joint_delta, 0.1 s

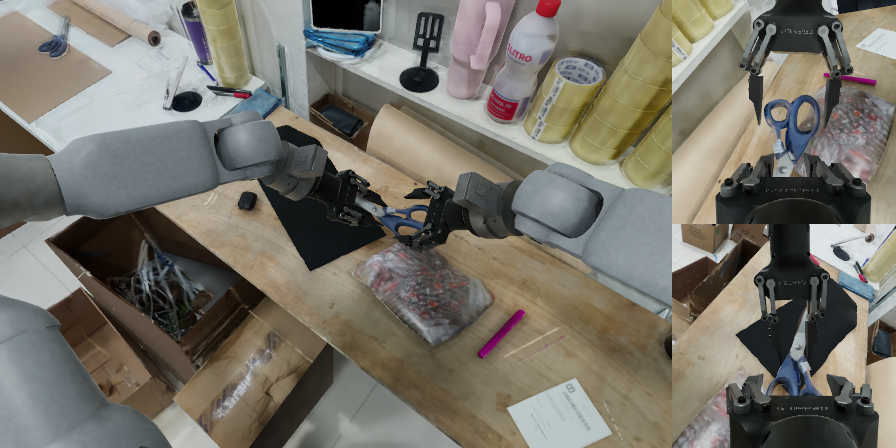R joints -113 -63 73 102 83 -10 -24, 520 35 188, 30 62 -73, 94 -4 35, 76. L joints 117 40 -69 -100 -68 2 36, 530 72 169, 27 -70 -66, -94 -3 -34, 36. Camera 69 28 820, 53 15 -83, 28 -96 0

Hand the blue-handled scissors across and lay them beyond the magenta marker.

R475478505486503504516499 L500500500500500500500464
